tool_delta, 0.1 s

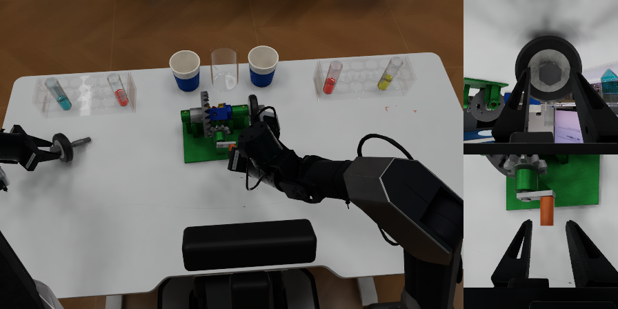R 9 727 387, -41 69 59, 89 45 10, 34. L -432 767 425, 43 82 38, -69 2 73, 37. Camera 819, -1 88 47, 100 1 0

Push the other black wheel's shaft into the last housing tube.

R500500500500500500501 L500500501500501500494
